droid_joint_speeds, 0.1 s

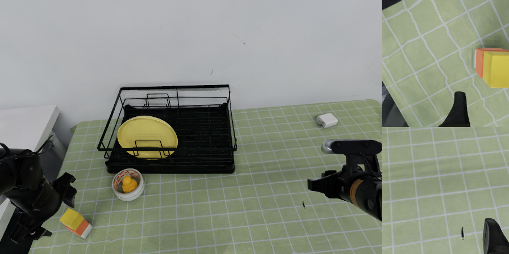R joints 27 75 -26 -72 25 93, 293 -253 173, 66 -9 -75, -9 -100 4, 21. L joints 6 84 -43 11 48 -68, 241 356 154, 7 14 -99, 91 -42 0, 60. Camera 25 38 651, 68 3 -73, -2 -100 -6

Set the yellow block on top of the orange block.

[0.00, 0.00, 0.00, 0.00, 0.00, 0.00, 0.79, -0.01, -0.01, 0.01, -0.01, 0.01, 0.00, 0.40]
